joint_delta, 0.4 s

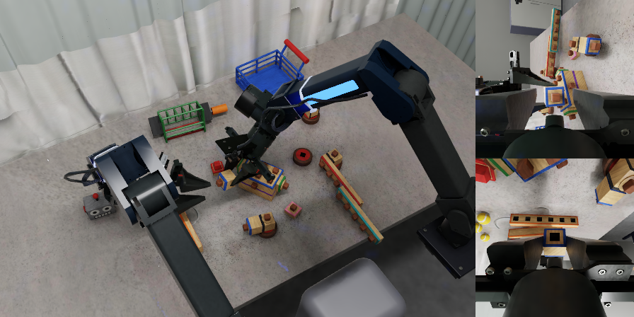R joints 28 131 85 -23 -37 -57, 370 62 125, -5 67 -74, -100 -5 2, 31. L joints 7 146 101 -88 60 45, 354 142 149, -27 -90 -35, 0 36 -93, 45. Camera -169 354 1037, 51 -29 -81, -51 -86 -1

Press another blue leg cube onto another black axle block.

R504505483524445428469 L495506493516514492501
